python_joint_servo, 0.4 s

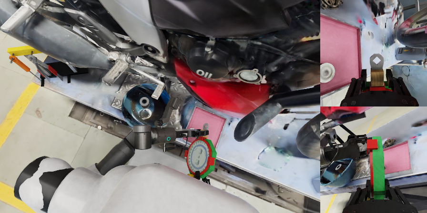R joints -73 5 -8 -110 27 -34 27, 145 -112 120, 93 33 -17, 20 -84 -50, 24. L joints 24 10 23 -118 -69 40 14, 300 -63 126, 47 -77 -44, -6 -53 85, 38. Camera 106 39 904, 28 12 -95, 38 -92 0
right.servo_j([-1.279, 0.093, -0.138, -1.927, 0.463, -0.595, 0.479])
right.gripper.move(0.024)
left.servo_j([0.416, 0.177, 0.396, -2.057, -1.201, 0.704, 0.248])
left.gripper.move(0.038)

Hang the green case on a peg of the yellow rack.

right.servo_j([-1.279, 0.093, -0.138, -1.927, 0.463, -0.596, 0.478])
right.gripper.move(0.000)
left.servo_j([0.399, 0.169, 0.412, -2.035, -1.185, 0.693, 0.240])
left.gripper.move(0.000)
